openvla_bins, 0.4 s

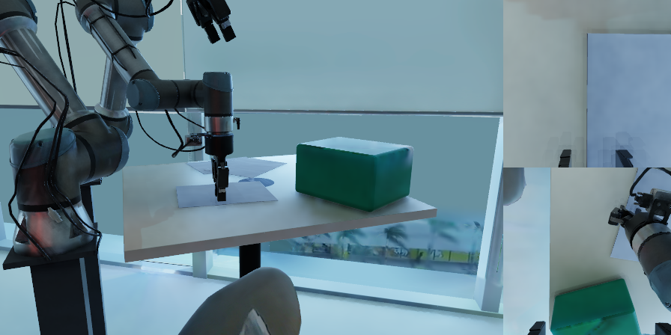R -60 -274 801, 43 79 43, -42 -25 87, 88. L -85 74 1006, 0 97 23, -23 -23 95, 40. Camera 331, 0 -97 -23

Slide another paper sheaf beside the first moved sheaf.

128 128 128 128 128 128 255 130 83 168 127 160 135 116
